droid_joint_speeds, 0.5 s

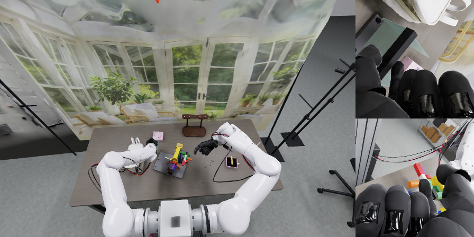R joints 8 -36 -24 -79 72 40 65, 400 -143 330, -35 92 15, 8 -13 99, 24, tips -16 -135 205, -5 -159 198, -10 -118 108, 4 -116 106, 15 -113 97. L joints 2 -65 45 -76 18 31 -13, 589 189 88, 3 25 -97, 99 -13 0, 28, tips -16 140 197, -5 163 186, -8 128 111, 4 125 96, 20 119 86. Camera -103 -8 1268, 65 -3 -76, -5 -100 -1

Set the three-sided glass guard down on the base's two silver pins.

[0.00, 0.00, 0.00, 0.00, 0.00, 0.00, 0.00, 0.73, 0.000, 0.000, 0.000, 0.000, 0.000, 0.000, 0.000, 0.000, 0.000, 0.000, 0.000, 0.000, 0.000, 0.000, 0.000, 0.02, -0.01, 0.00, 0.02, 0.00, 0.00, 0.01, 0.82, 0.010, 0.008, -0.003, 0.005, -0.012, -0.008, 0.000, 0.000, 0.000, 0.000, 0.000, 0.000, 0.000, 0.000, 0.000]
